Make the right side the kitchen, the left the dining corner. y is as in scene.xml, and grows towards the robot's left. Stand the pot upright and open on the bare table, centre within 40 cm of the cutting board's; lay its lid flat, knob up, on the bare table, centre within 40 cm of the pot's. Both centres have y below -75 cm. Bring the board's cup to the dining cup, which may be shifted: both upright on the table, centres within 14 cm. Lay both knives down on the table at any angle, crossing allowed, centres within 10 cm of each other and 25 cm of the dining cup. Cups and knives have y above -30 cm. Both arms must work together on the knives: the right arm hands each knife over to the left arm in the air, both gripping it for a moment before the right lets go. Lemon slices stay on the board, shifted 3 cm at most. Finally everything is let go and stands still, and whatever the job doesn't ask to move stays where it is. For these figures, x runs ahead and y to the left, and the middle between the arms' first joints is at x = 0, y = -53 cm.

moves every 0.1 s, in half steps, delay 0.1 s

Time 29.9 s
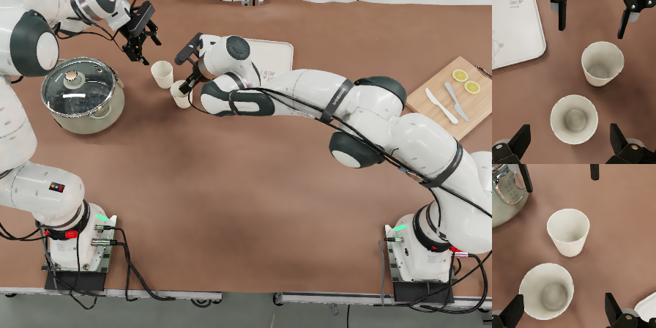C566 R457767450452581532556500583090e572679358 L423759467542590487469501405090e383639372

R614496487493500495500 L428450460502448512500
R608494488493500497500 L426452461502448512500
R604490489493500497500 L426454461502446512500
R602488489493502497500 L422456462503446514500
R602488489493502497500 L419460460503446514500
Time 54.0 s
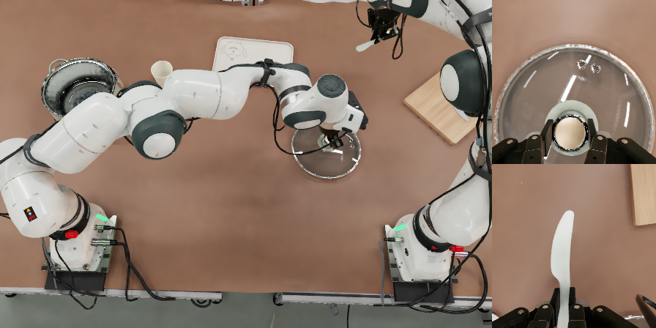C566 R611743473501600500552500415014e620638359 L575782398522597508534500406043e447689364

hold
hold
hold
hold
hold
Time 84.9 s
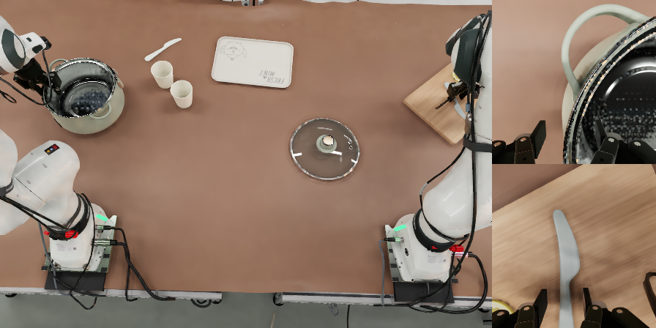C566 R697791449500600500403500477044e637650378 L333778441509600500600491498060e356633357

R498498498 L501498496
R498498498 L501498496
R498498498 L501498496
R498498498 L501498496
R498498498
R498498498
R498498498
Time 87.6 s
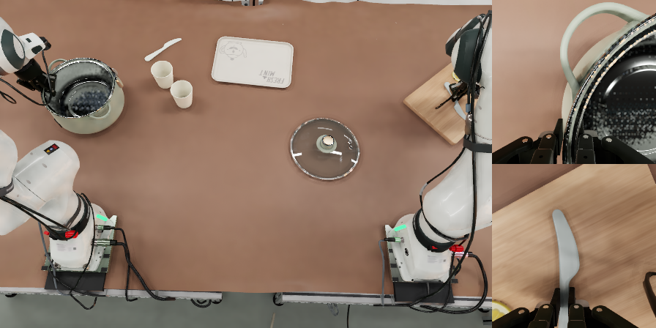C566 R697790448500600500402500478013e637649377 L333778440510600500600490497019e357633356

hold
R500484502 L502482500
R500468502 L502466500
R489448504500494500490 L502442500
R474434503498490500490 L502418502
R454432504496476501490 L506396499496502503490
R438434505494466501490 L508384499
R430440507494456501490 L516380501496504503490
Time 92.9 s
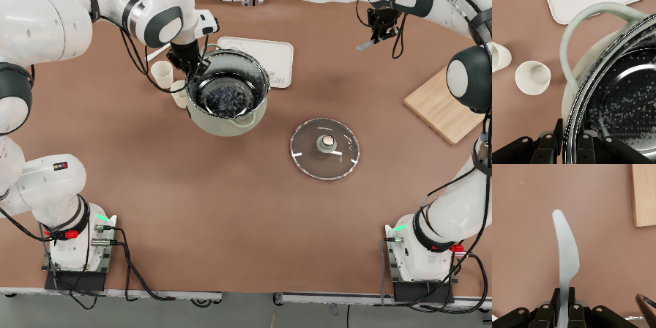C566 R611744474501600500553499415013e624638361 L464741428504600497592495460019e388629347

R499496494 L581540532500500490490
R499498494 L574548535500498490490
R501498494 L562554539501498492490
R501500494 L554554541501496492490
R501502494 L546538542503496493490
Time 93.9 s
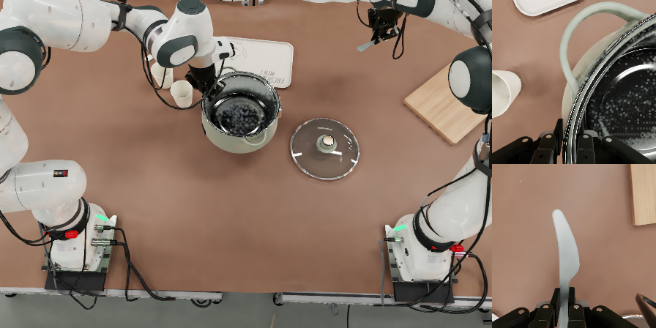C566 R611743473500600499553499415013e624638360 L473762426506600494590492457019e386636368

L534506541507494495490
L534500539507494495490
L534500539507494495490
L531500537507494495490
L531504537507494495490
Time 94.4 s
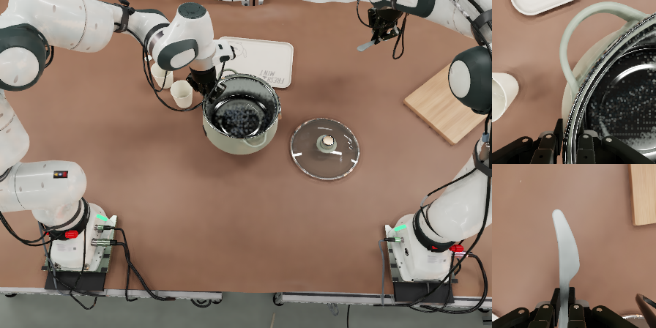C566 R611743473500600499553499415013e624638360 L473765426506600494590492457019e386638370

L531502537508494497490
L531498537506494497490
L531494535506494497490
L531488537507496495490
L532486539507496495490
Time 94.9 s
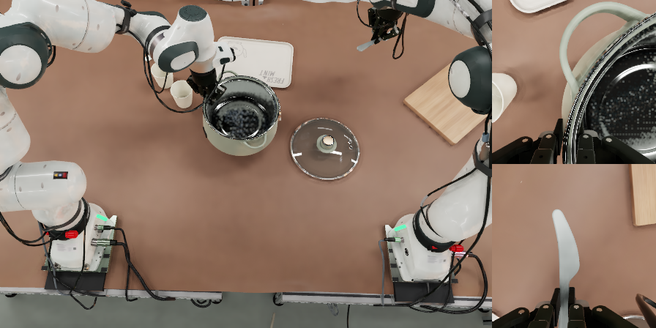C566 R611743473500600500553500415013e624638360 L473768426506600493590492457019e387639372

L532484539507496495490
L529486533505494495490
L523490524504496497490
L515496514
L505500505
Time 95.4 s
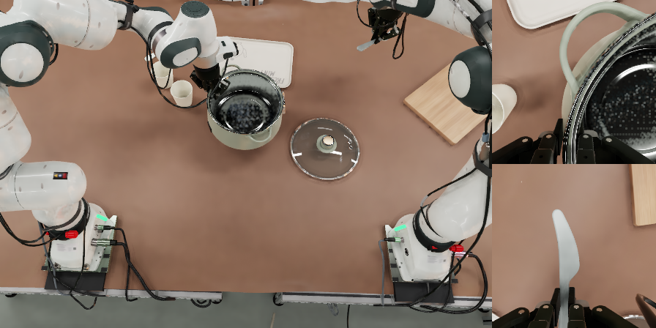C566 R611743473500600500553500415013e624638360 L477765431508600497591491459019e387640373

hold
L495500495
L493498497
L493498497
L493498497
L493498497
L493498497
L495498497
L495496497
L496496499
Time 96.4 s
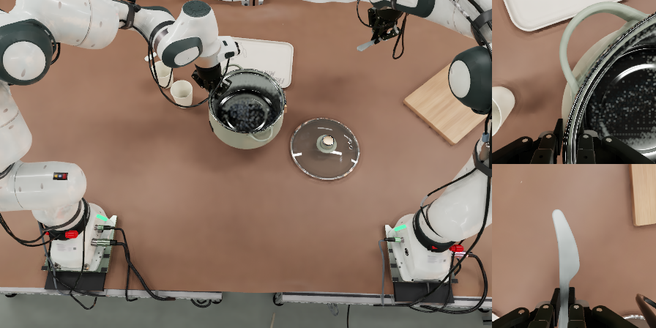C566 R611743473500600500553500415013e624638360 L477766431508600496591491459019e387641375

L496496499
L496508499
L496518499
L498530498
L500540498
L504534499
L510536500
L513536502499498494490
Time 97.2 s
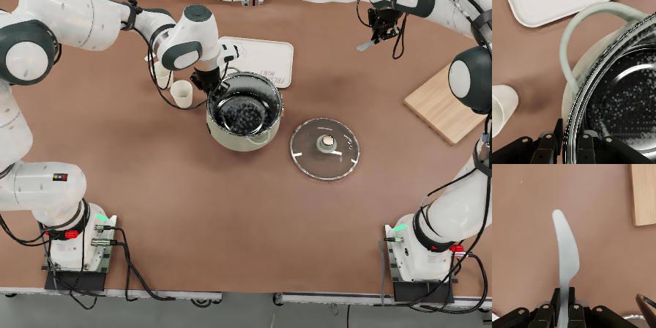C566 R611743473500600500553500415013e624638360 L475769431505600497591494458019e388641375

L513538502499498494490
L512534500499498494490
L512534500499498494490
L512532500
L512534500
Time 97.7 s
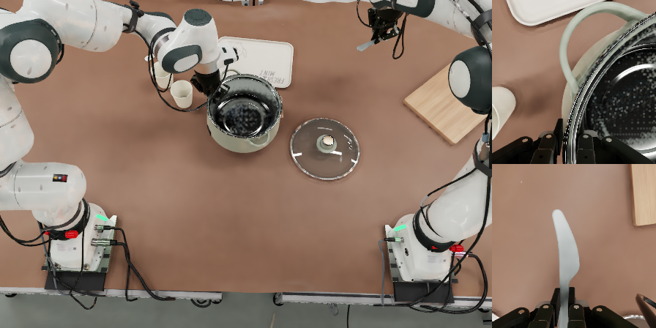C566 R611743473500600500553500415013e624638360 L475773431506600497591494459019e389643377

L512532498
L514528497
L513524495
L514518497
L512516498
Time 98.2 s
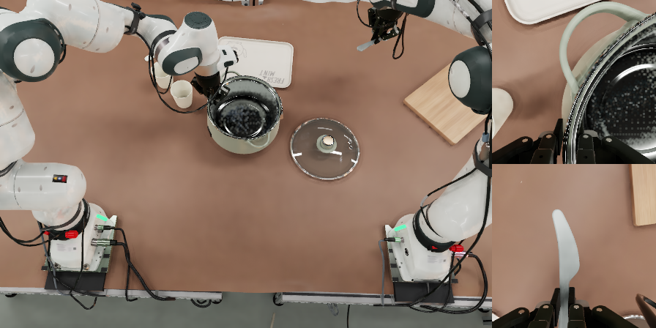C566 R611743473500600500553500415013e624638360 L475775431506600497591493459019e389644378

L512516498
L512516500
L510514498
L506512497
L504508497
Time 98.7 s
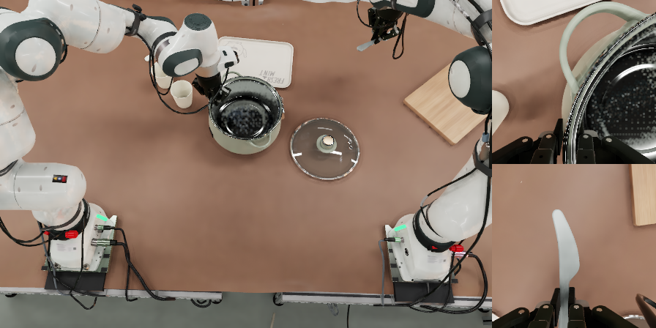C566 R611743473500600500553500415013e624638360 L477777431508600497591492459019e389644379

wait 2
L500494502
L500494502
L498494502
L498494502
L498494502
L498494502
L498494502
L498494500
L498496500
L498496500
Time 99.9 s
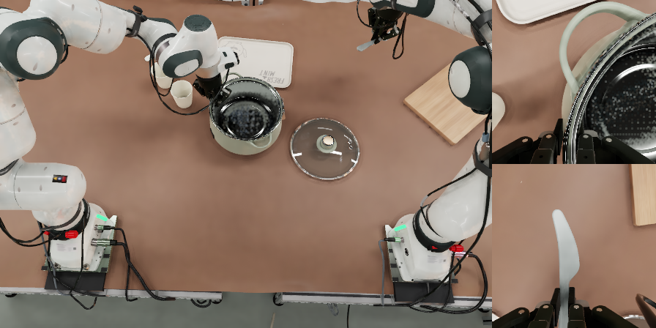C566 R611743473500600500553500415013e624638360 L477777431508600497591491459019e389645380

hold
hold
hold
L497502496
L497502496
L497502496498502500537
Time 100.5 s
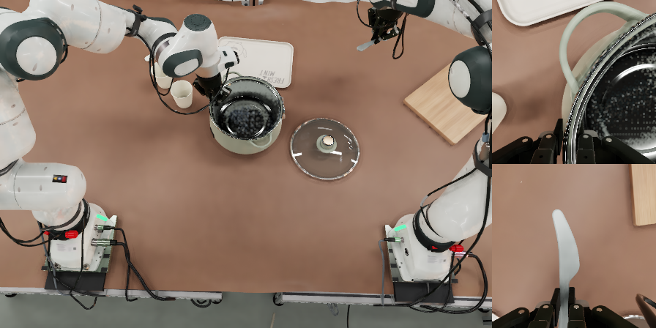C566 R611743473500600500553500415013e624638360 L477777432508600497591491459019e389645379

L497502496498502500537
L499502496498502500537
L493508493496500503527
L483522487494500503513
L481528485492500503500
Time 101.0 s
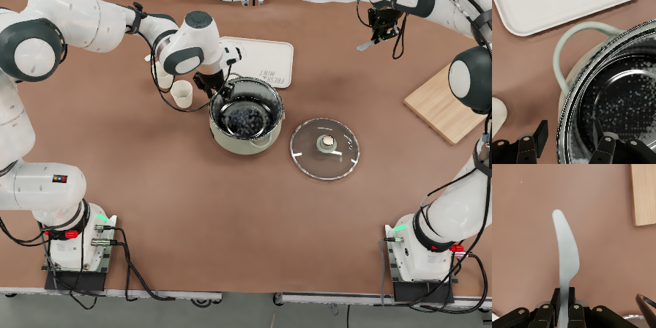C566 R611743473500600500553500415013e624638360 L479774433509600499591491458056e389644378

L483526487494500503500
L490522490
L499516494
L504508497
L506504501
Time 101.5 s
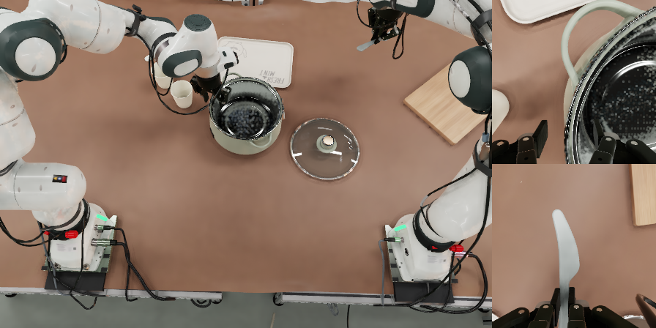C566 R611743473500600500553500415013e624638360 L476777431507600497591492459056e389644379

L507500503
L507498505
R482500489 L507478505
R466500480 L507458505
R445500465 L505432503
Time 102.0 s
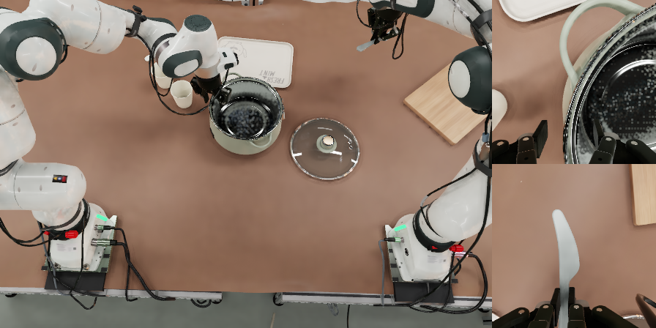C566 R609743473500600500552500415013e624638360 L477776431508600496591491459056e389644378

R432498453 L498410502
R427496444 L490396502
R426490438 L484390501
R429486436 L502398498509506504500
R431484435 L519410494513510502500
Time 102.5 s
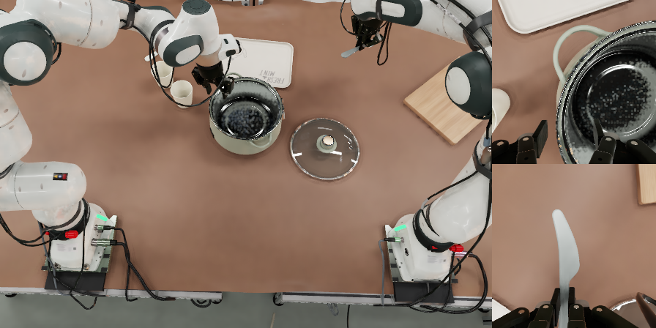C566 R595745466502600500552499415013e621637357 L480761432510599496590489459056e388640373

R433484435 L541426492516516501500
R433486435 L555438490520520498500
R433486435 L564448492522522496500
R433486435 L571452497526524495500
R433486437 L572456505530524495500
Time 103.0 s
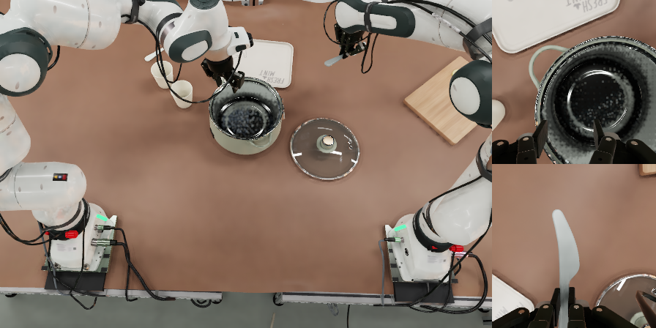C566 R580745457501600500553499415013e620635353 L491751429515599504585489448056e390637367

R433486437 L574456507530524495500
R438488440 L575458509529524493500
R443488443 L577460510529522493500
R461488456 L579464512529522491500
R478486468 L583468511526520489500
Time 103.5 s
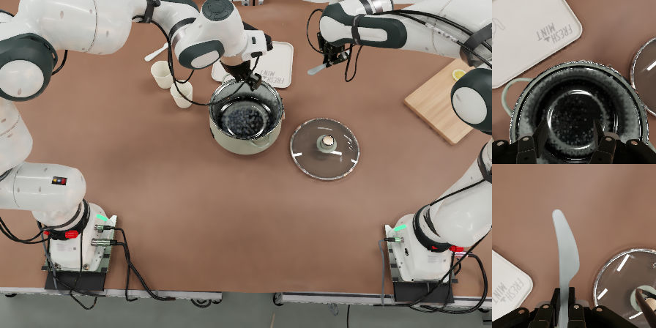C566 R567745448501600500553499415013e619634350 L506744428522596516575494434056e394637366

R496486478 L587470510524520487500
R505486485 L592474512524520485500
R510486486 L594476511522518486500
R510486486 L596480513521518484500
R510486486 L598482512519518482500
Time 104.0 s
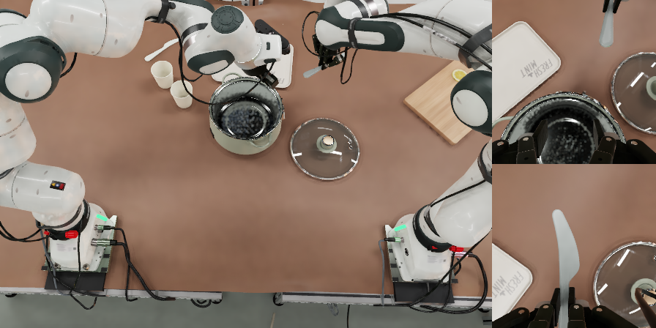C566 R565745447501600500553499415013e619634349 L521739428533591525565497424056e398639367

R508488486 L600484514519518482500
R506492491 L601488518519518482500
R503496495 L602492522517518483500
L599506529514512485500
L592518536510508490500
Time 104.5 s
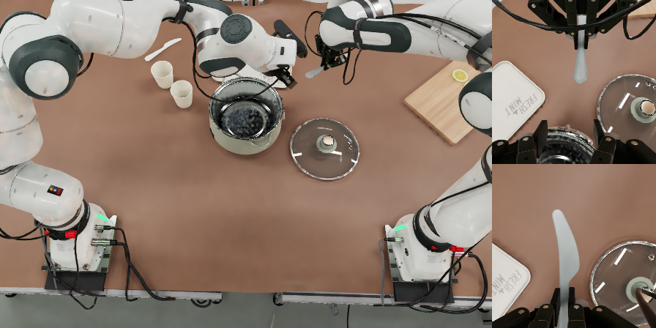C566 R566743445500600500553500415013e621633347 L538736429546584529554500416056e404645372

R499504504 L569520532507504493500
R499504504 L561524531503500495500
R499502504 L552524531
R499502504 L544520530
R499502504 L540518529
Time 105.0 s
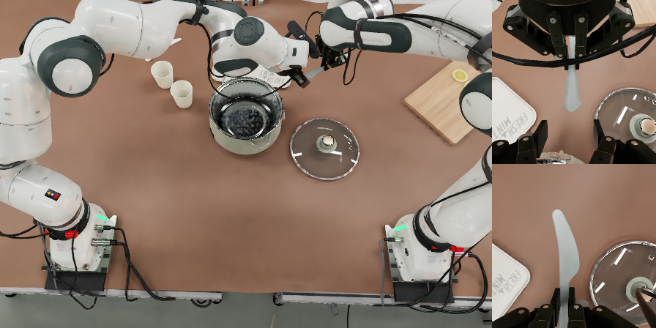C566 R566743445500600500553500415013e621633347 L547741433549583528552498415056e410652378

R499502504 L533518526
R499502504 L529514523506500501500
R499502504 L522510520506500501500
R499502504 L520510519506500501500
R499502504 L520510519506500501500
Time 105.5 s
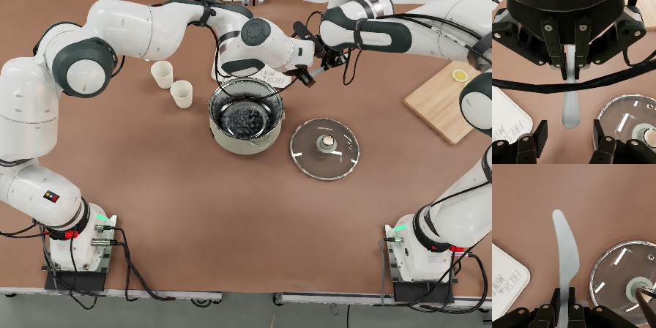C566 R566743445500600500553500415013e621633347 L551744436550582528553497415056e414657380

R499502504 L520510519507500503500
R499502504 L522512518507500503500
R499502504 L517510515507500503500
R499500504 L515506514507500503500
R499500504 L508504513507500503500
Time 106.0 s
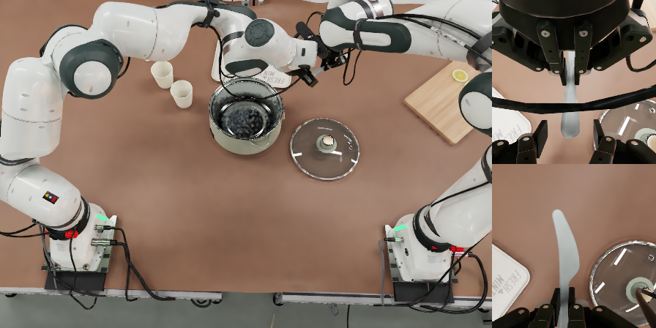C566 R566744445500600500553500415013e621633347 L554745437550582528553497415056e416659381

L506500511507500503500
L504500511507500503500
L504500509507500503500
L503500508
L503502506
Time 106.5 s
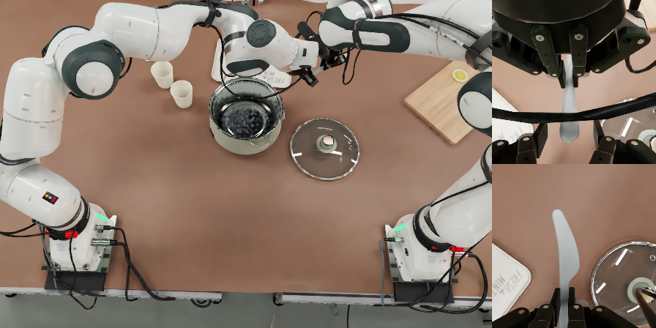C566 R566744446500600500553500415013e620633347 L554745438549582530552500414056e416660381

hold
hold
hold
hold
hold
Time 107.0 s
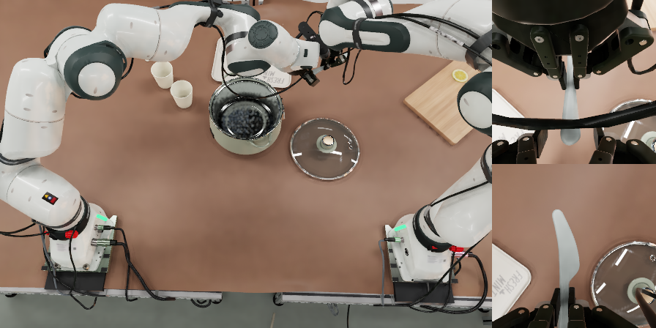C566 R566744446500600500553500415013e620633347 L555746439549582531553501415056e417660381

hold
L500498498500500500460
L500498498500500500460
L500498498500500500460
L500498498500500500462
